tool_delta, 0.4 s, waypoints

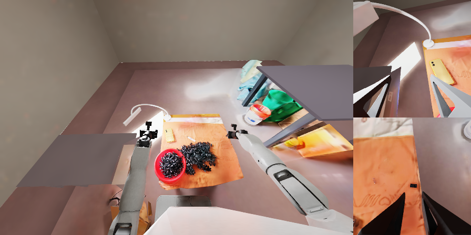R 527 884 494, 0 88 47, 100 4 -8, 37. L -228 714 447, -9 58 81, 99 15 0, 89. Base. Camera 938, 0 77 64, 100 0 0

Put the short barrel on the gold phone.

R497502541498501503501 B500500500
